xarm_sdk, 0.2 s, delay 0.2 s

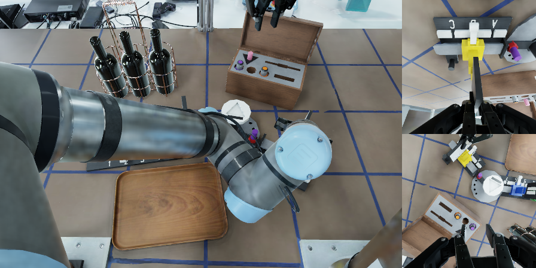R 569 -148 330, 0 -1 -100, -32 95 -1, 40. L 361 -249 165, 61 -36 -71, 51 86 0, 9. Camera 4 6 702, 54 1 -84, 1 -100 -1
right.set_servo_cartesian([569.4, -148.1, 329.9, -179.7, -0.2, -161.4])
right.set_gripper_position(390)
left.set_servo_cartesian([361.2, -248.6, 164.6, 179.8, 45.0, 149.3])
left.set_gripper_position(87)

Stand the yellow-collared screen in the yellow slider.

right.set_servo_cartesian([569.4, -148.1, 330.1, -179.7, -0.3, -161.4])
right.set_gripper_position(385)
left.set_servo_cartesian([360.5, -247.9, 162.5, 179.7, 45.0, 149.3])
left.set_gripper_position(32)
